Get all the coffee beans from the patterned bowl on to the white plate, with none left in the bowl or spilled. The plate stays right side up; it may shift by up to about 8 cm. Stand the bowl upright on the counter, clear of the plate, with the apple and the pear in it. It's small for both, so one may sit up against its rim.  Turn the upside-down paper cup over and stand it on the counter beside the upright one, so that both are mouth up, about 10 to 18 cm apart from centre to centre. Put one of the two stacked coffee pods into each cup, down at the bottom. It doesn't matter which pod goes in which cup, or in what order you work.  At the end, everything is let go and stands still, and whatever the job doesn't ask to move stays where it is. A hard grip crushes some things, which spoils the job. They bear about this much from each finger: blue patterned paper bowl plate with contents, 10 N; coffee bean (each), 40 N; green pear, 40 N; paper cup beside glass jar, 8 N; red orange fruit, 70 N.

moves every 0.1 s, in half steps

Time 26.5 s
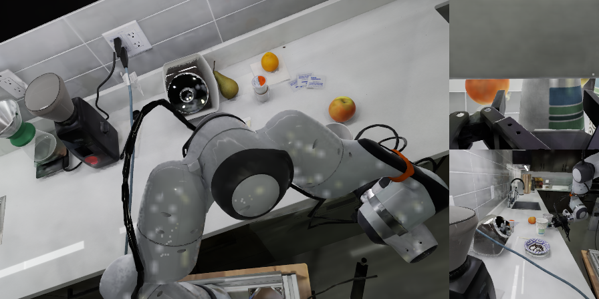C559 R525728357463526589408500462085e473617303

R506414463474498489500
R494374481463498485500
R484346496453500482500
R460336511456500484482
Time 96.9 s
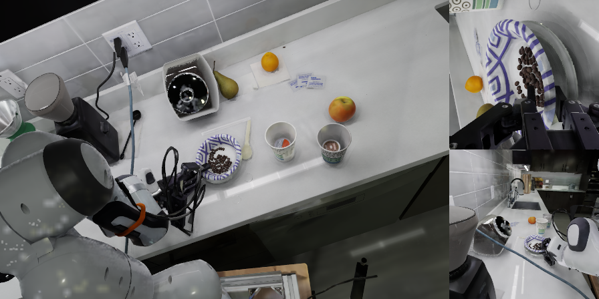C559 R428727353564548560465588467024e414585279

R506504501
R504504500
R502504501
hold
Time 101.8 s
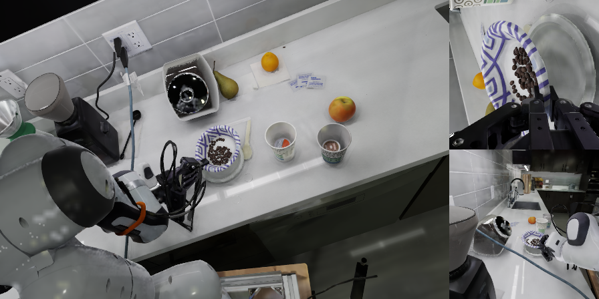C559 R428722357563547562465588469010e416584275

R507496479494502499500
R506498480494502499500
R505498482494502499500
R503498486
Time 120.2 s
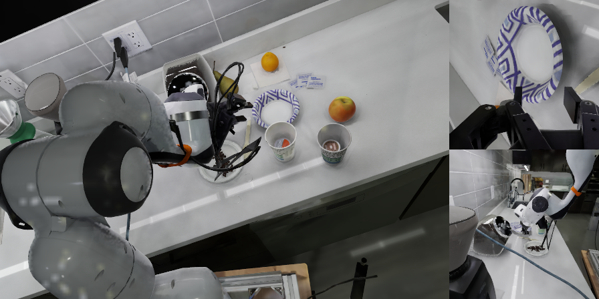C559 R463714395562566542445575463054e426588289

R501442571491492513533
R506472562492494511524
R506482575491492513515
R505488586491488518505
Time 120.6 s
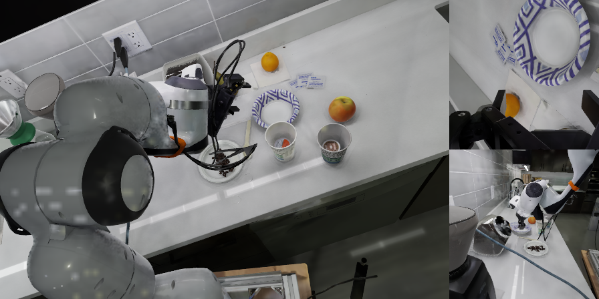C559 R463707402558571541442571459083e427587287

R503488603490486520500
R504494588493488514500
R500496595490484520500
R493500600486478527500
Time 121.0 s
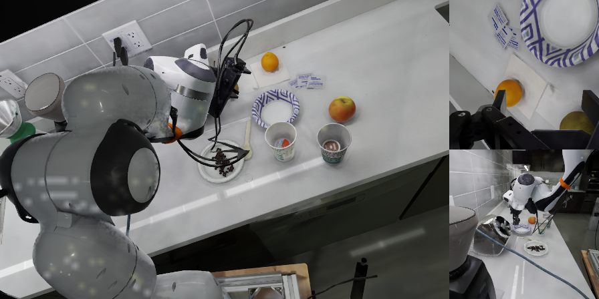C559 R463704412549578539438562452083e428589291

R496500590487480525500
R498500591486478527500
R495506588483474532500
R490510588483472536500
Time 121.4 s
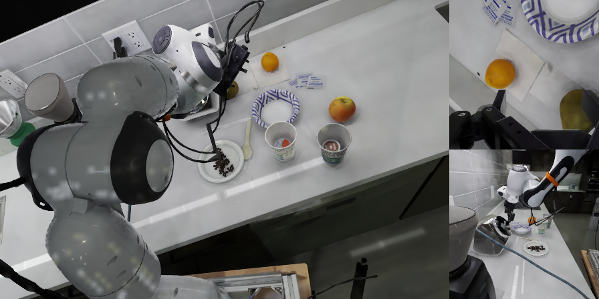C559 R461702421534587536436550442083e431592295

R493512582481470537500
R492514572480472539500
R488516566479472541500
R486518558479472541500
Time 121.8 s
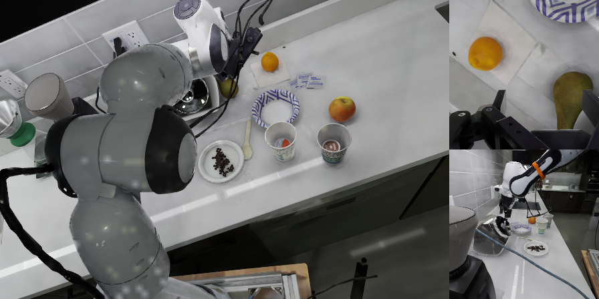C559 R459702427512595529437530428083e438596300

R485520551480472542500
R482524538480472543500
R482526527481472544500
R481528515480472546500
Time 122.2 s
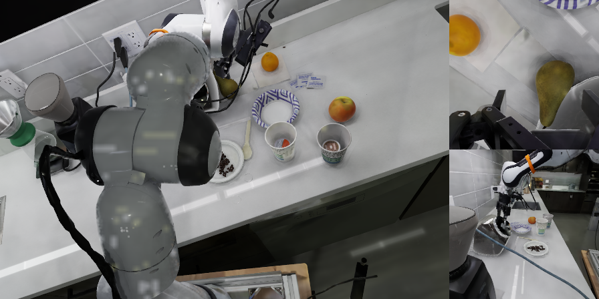C559 R455704428487598514446505416083e446603306

R481528506481474544500
R489522512489482535500
R491526518493488526500
R490528520497492519500
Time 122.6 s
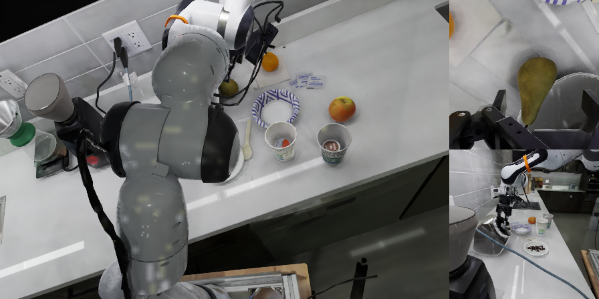C559 R453707426473596505454491412083e451608310

R486530518498494517500
R487528516499494515500
R492526516499496515500
R497524514500498513500
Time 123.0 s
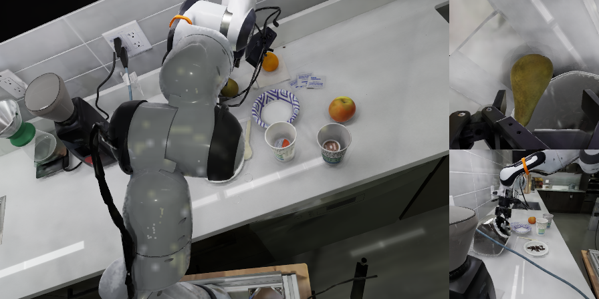C559 R450710426468595501458486410083e452612312

R497522514500498513500
R500522513500498513500
R501516516501498512500
R504512518502500510500
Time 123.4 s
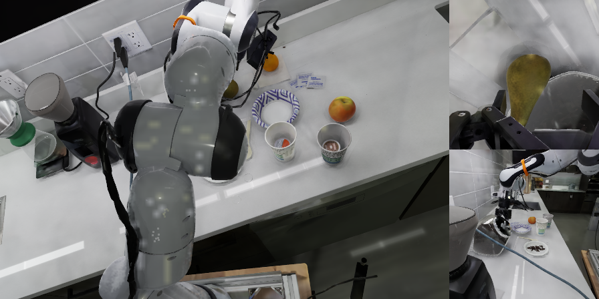C559 R449712425465594499460484410083e453613313

R504510518503502508500
R504508518502502505500
R505508516502502505500
R505508516502502505500
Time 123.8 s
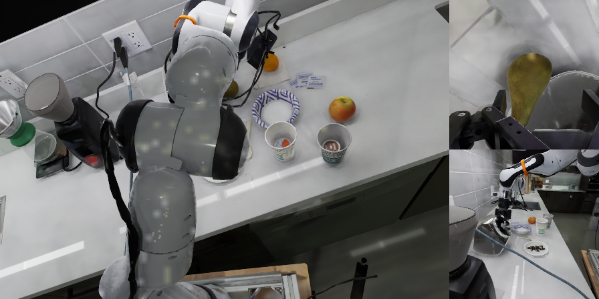C559 R448712426464593499460484410083e454614313

R506508514502502505500
R506508510
R503506506
hold
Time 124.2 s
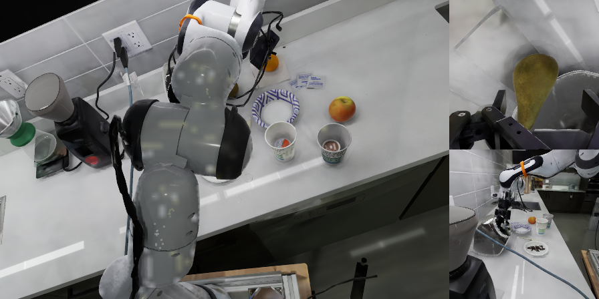C559 R449714428462593500460483410083e455616315

hold
R498496499
R498496499
R497498496
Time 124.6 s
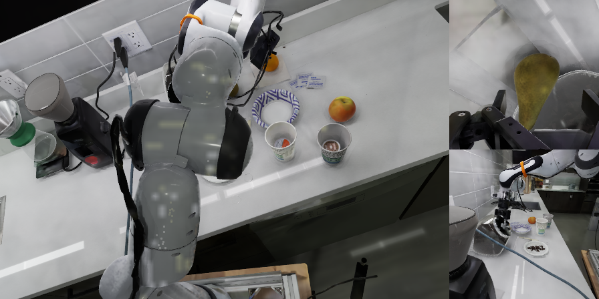C559 R449714428462592500460483410083e455616315

R497498496
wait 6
R502500496
R502500496
R502500496
R502500496
R495522497500492500500
R488544498500484500500
R482564500500478500500
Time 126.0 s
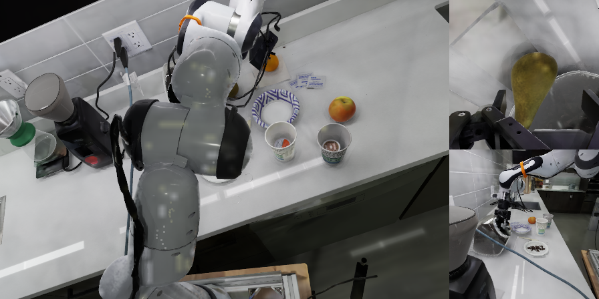C559 R448715427461592498464483408083e454617315

R481580506499476497500
R484582510499478497500
R490574515501482498500
R496558521504488497500
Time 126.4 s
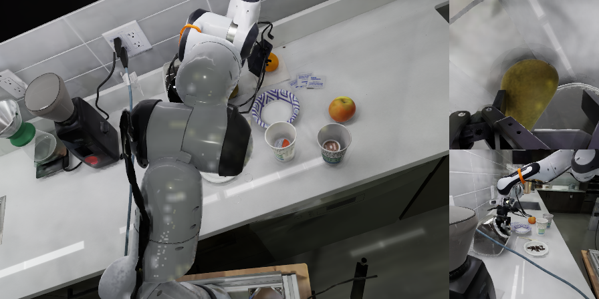C559 R444724425461592494473482405083e454621318

R501548521504494497500
R500542518
R501538516
R502530517
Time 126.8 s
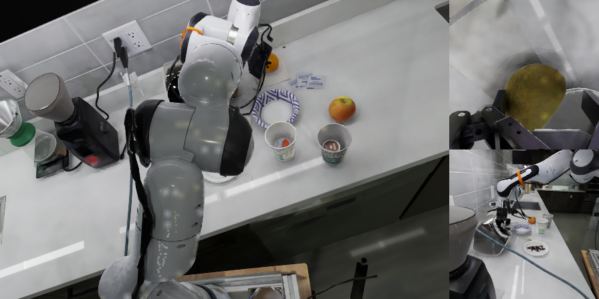C559 R443727426461592493474482405083e454622319

R504524518
R506516519504498497460
R504508518503498499460
R504502513503500499463
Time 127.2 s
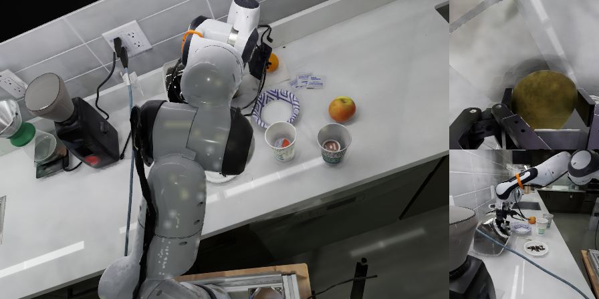C559 R444730427463593494475483405068e454625320

R503498508500500500474
R501500503500500500478
R497498501499500502478
R496498498499500502478
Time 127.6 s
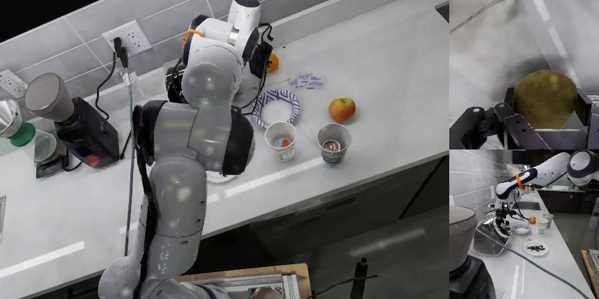C559 R444730428463593494475484404066e454625321

R497498496
R497498496
R497498496
R497498496
R504470497
R511440497
R532418487500504500490
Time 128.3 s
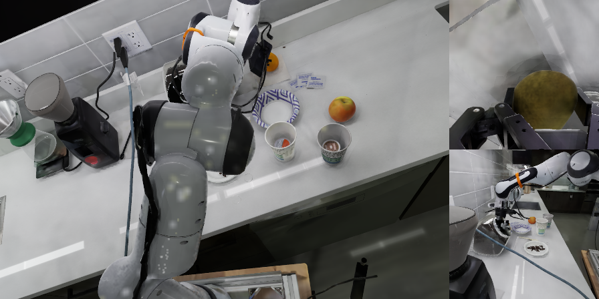C559 R444728429463593494476484404066e454625321

R551404475500508500490
R569416455498514499490
R575434438498518499490
R575454426497522501490
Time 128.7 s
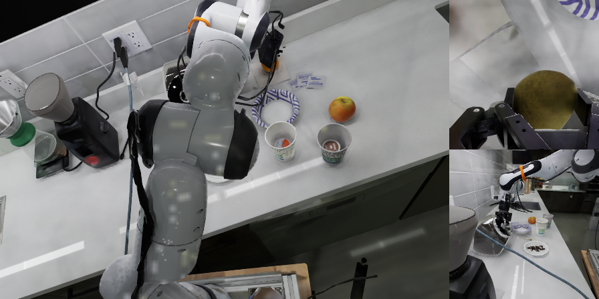C559 R455717426464593496471485405066e457620316

R547472432496518503490
R545476431498518504490
R545474431501520503490
R552472430502522501490e492430442
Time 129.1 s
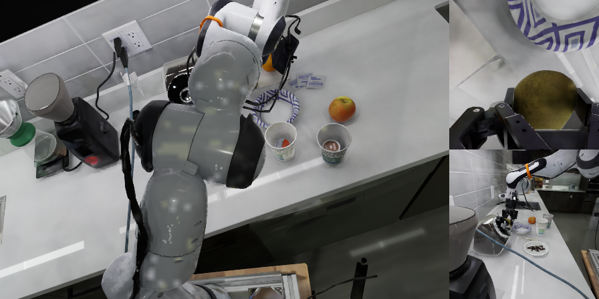C559 R464716419462592497464482408066e460615311

R543472439503518499490e489436447
R542474441503516499490
R534476448503514499490
R532478451503514499490
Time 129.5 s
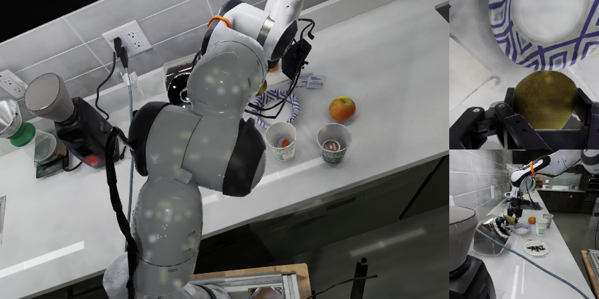C559 R471714413462592499458482411066e461611307

R529480457504512500490
R525480461504510500490
R518482465504510500490
R515482467504510500490
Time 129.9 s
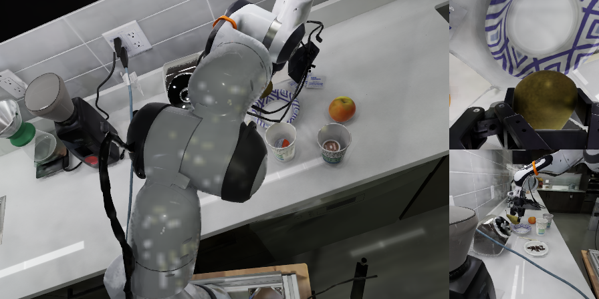C559 R475713410462592500455482412066e462609304

R514482469504508500490
R514482469505508498490
R516482470505508498490
R512484472504508500490
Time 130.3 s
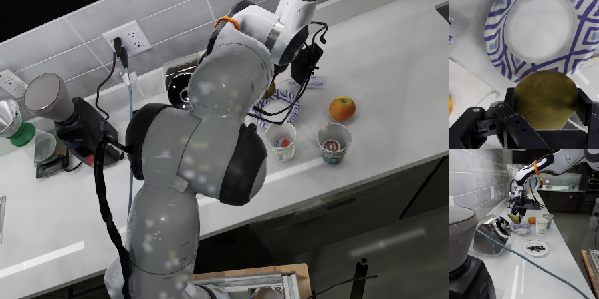C559 R478712408462593501454482413066e462608303

R506484476504506500490
R502486479504506500490
R499486481504504500490
R500486482504504500490
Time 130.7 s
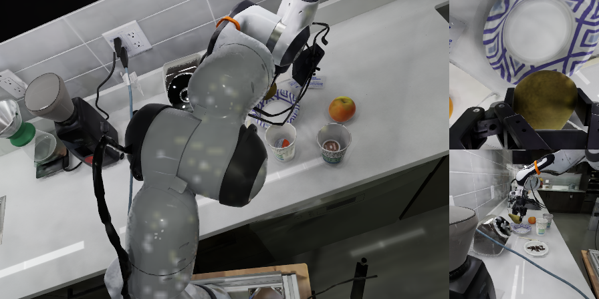C559 R478712408462593501453482414066e462607302

R500486482504504500490
R499488481
R496494482
R494500486
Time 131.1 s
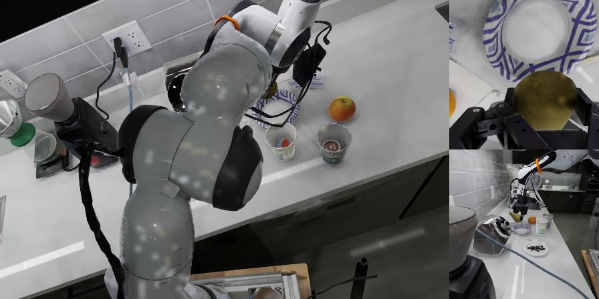C559 R479710407462593504451484414066e461605300

R494506490
R496508498
R499506502
R502504505
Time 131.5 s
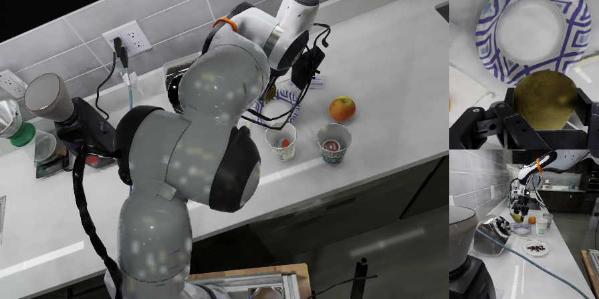C559 R478710405462593503451483414066e460604300

R502502505
R502502505
R502502505
R502502505
R502502505
R502500505
R502502505
R502500505
R502500505
R502500505
R502500505
hold
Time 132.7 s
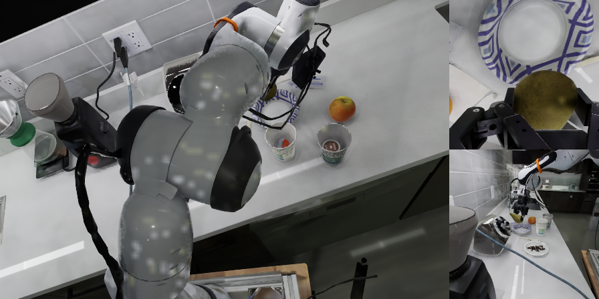C559 R478710405462593504451484414066e460604300

hold
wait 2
R496498498
R498518495
R499540493
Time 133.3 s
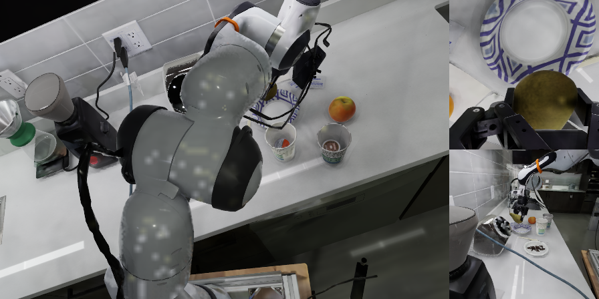C559 R478711406462592504452484414066e461605300

R502558492
R505570491
R506574492
R506572492
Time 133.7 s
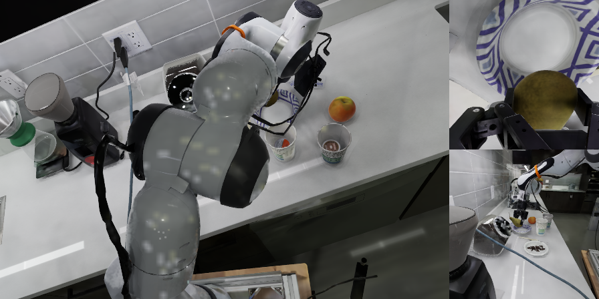C559 R478720406460592503452482414066e463608303

R505556491
R505542491
R505524491
R506512489501500494490
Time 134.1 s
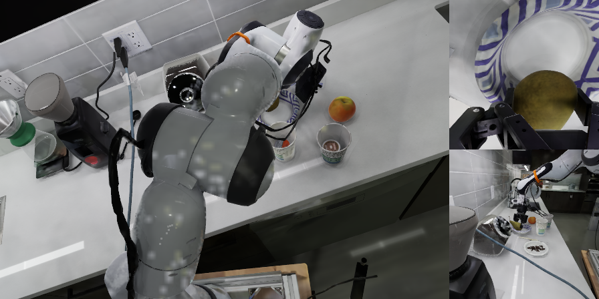C559 R478726406460591504452482414066e464611304

R506506489501500494514
R504504488499500493511
R504504488499500493511
R504504488498500495500
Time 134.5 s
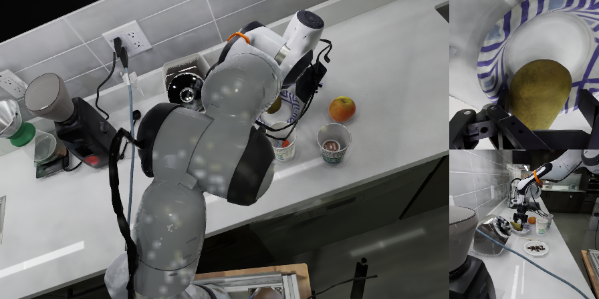C559 R479726406460592504452483414077e464611304

R503504486
R501504485
R502500488
R500498491
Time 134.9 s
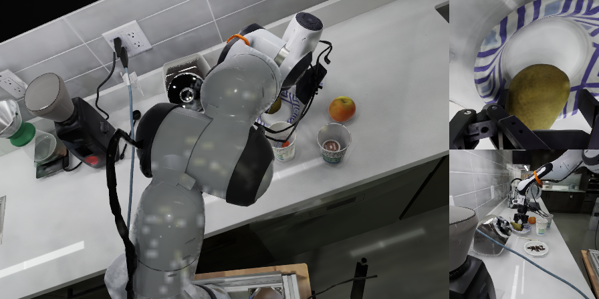C559 R479727405462592504452483414076e464610304

R500496496
hold
hold
hold
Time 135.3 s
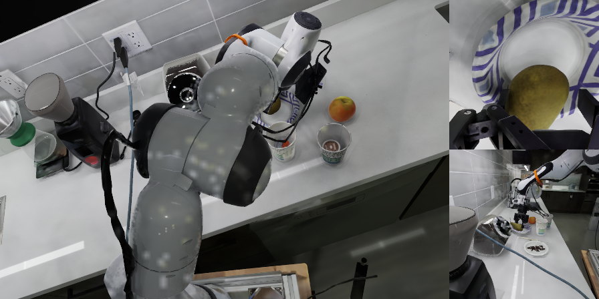C559 R479726404462593503452484414076e463609304

hold
R512474499
R523444499
R552424491498506495513
R575414485496510491513
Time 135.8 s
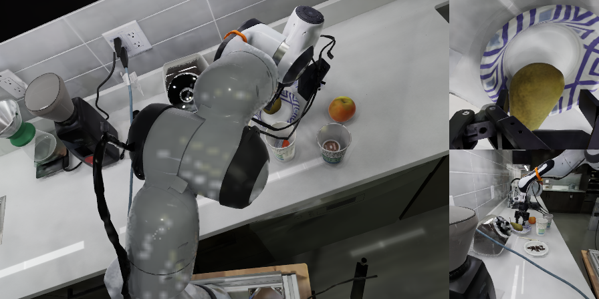C559 R483721404465594504450485415083e462607302

R591430477495516488510
R594452475494520486500
R593472474492522485500
R567488481492516489500
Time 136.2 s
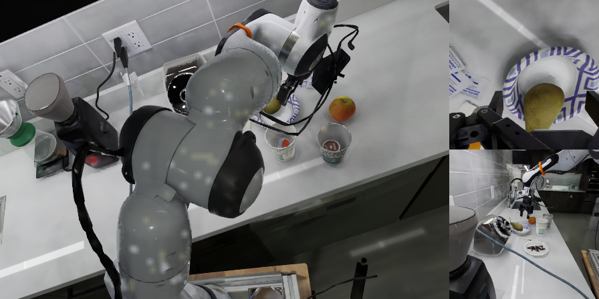C559 R498713399475597505441488420089e461604298

R566490485494516490500
R573488486493518487500
R586486486495522484500
R569488493496518487500
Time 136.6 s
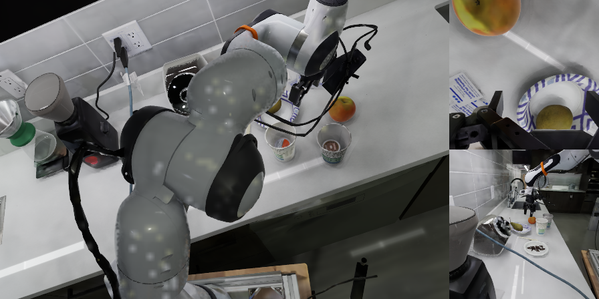C559 R509711395483598503434491426089e462603297

R572486492496518487500
R573488493496518487500
R578488493497518485500
R570490496496516487500
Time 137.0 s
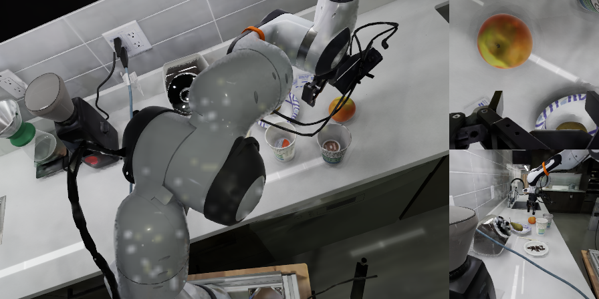C559 R519709392491600502427494432089e462603297

R559500499498514487500
R547510504497512489500
R537516506497510492500
R532520508498508495500
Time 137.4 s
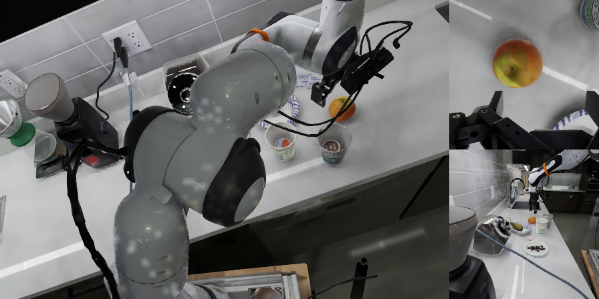C559 R526708390496600501423498436089e462603297

R528522510498506495500
R528524512499506497500
R525524513499506497500
R527524514499506497500
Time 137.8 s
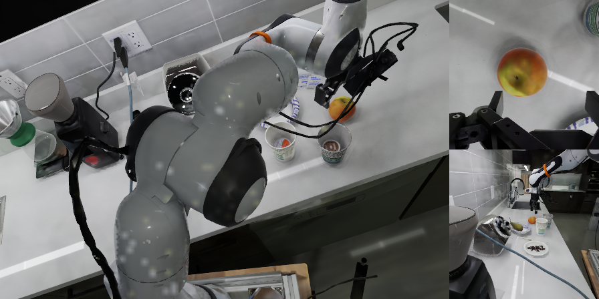C559 R529710388499600500421499438089e463603297

R527522514497506496500
R521520516
R517518520
R512516520
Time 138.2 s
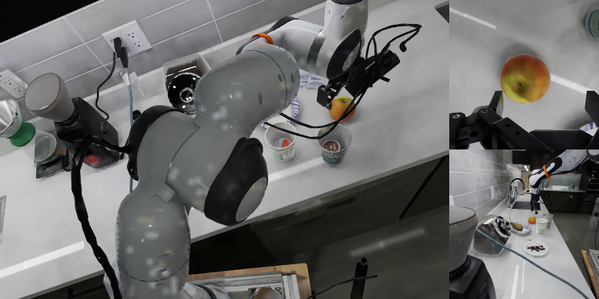C559 R531710388500600499420500439089e463604297

R512516520
R512514520
R512514520
R510514516
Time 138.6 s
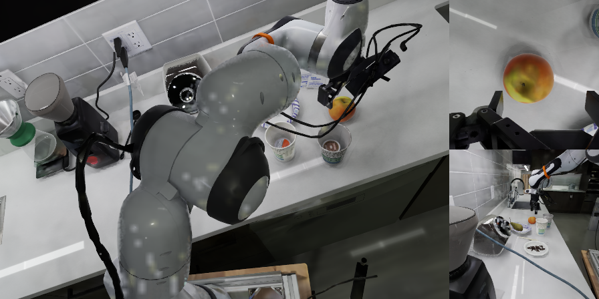C559 R532711389500600499420500440089e464605298

R507510513
R503504508
hold
R496494498
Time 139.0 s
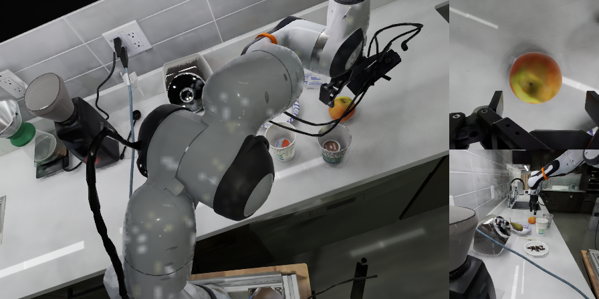C559 R533713391501600500420500440089e465607300

R494494495
R494496495
R494496495
R496496495
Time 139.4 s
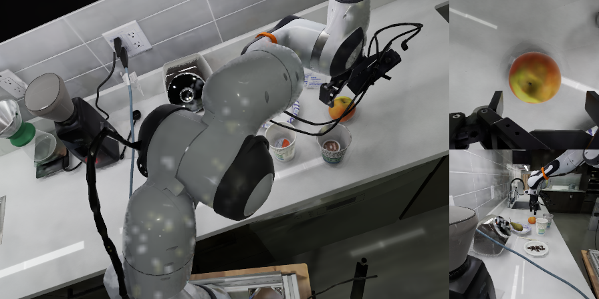C559 R533713391500600499420500440089e465607300

R496496495
R497496496
R497496496
R497496496
R498498495
R498498495
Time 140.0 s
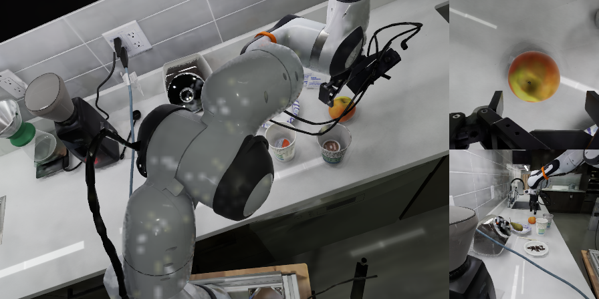C559 R532712391500600499420500440089e465607300

R498500495
R498502495
R498502495
R498502495
R499502497
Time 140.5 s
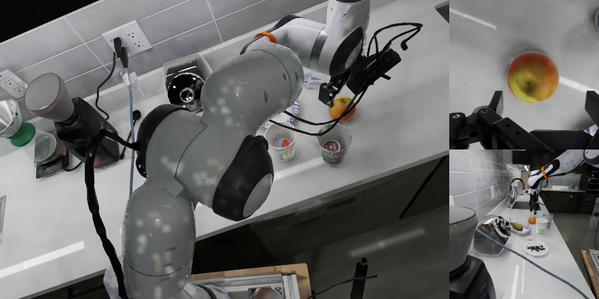C559 R532712390500600499420499440089e465607300

hold
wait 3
R503524504
R506548505
R509570509
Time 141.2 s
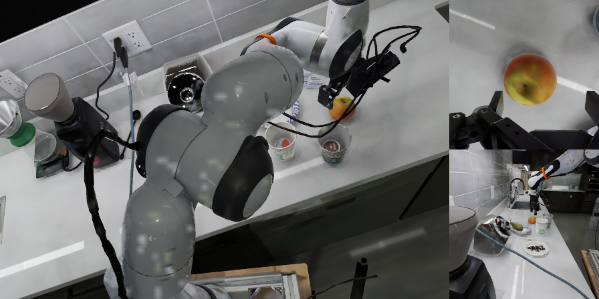C559 R532713390500600499420499440089e465607299

R513586514
R517586515
R518580518
R517564515
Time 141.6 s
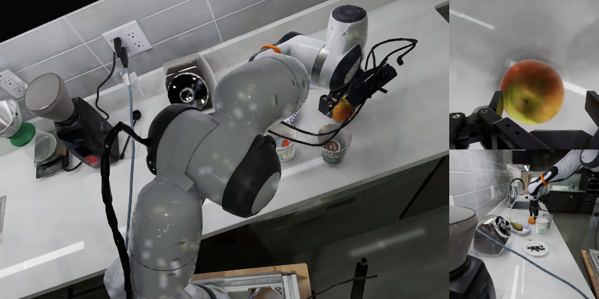C559 R532725390499600498420498440089e467611302

R516548517
R515532515
R511524513
R510522512
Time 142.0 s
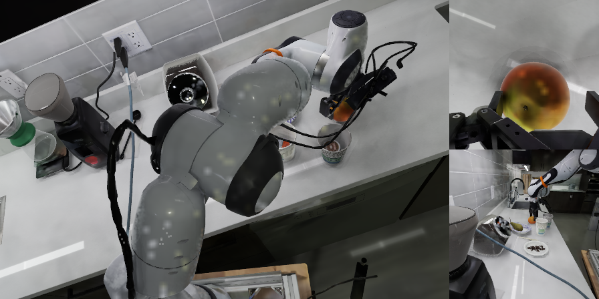C559 R532728390500600499420499440089e468612303

R510522512
R510522512501500498467
R510522512501500498467
R509520509500500500469
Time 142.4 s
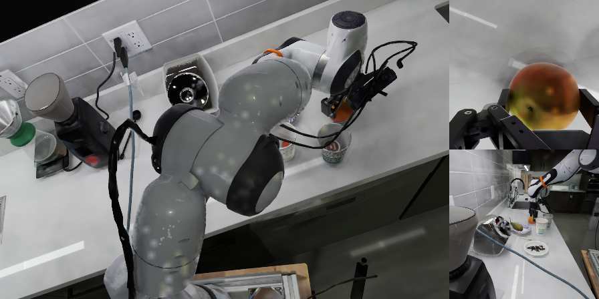C559 R533728391500600500420500440075e468612303

R505518507500500500480
R505516507500500500481
R506516505500500500481
R505516507500500500481
R505516507
R505516507
R505516507
R506516505
R505488507
R505458507
R486436506
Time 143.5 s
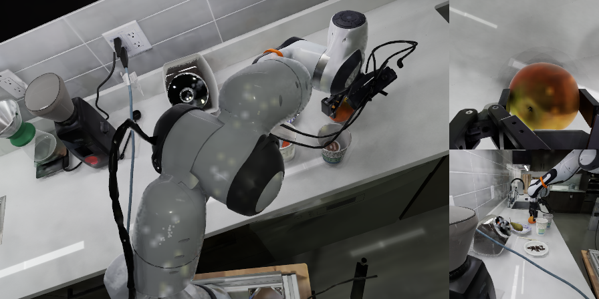C559 R533728391500600500420500440075e468612303

R463414506500502500490
R433416503499504502490
R410422500499506502490
R401440491
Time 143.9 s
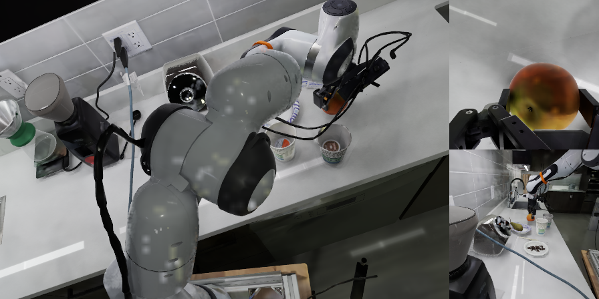C559 R526720394500600500419500441075e465608302

R393452485498504499490
R393456480498506499490
R402458480
R404456481501506498490
